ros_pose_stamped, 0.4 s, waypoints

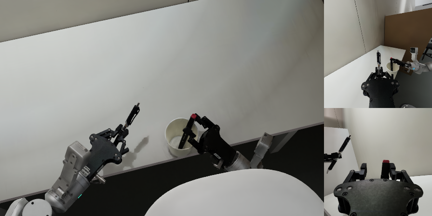R 438 -73 138, 66 63 42, 75 -60 -28, 42. L 428 108 215, 66 -74 -12, -75 -66 0, 11. Camera 106 70 1125, 37 -7 -93, -18 -98 0
right_pose: {position: {x: 0.4384, y: -0.0726, z: 0.1382}, orientation: {x: -0.525, y: -0.120, z: -0.725, w: 0.430}}
right_gripper: {position: 0.0417}
left_pose: {position: {x: 0.4278, y: 0.1077, z: 0.2146}, orientation: {x: 0.683, y: -0.306, z: 0.603, w: 0.274}}
left_gripper: {position: 0.0105}

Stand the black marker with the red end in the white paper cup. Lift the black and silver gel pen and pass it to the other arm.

right_pose: {position: {x: 0.4304, y: -0.0813, z: 0.1405}, orientation: {x: -0.525, y: -0.120, z: -0.725, w: 0.430}}
right_gripper: {position: 0.0560}
left_pose: {position: {x: 0.4276, y: 0.1078, z: 0.2147}, orientation: {x: 0.684, y: -0.306, z: 0.603, w: 0.274}}
left_gripper: {position: 0.0000}
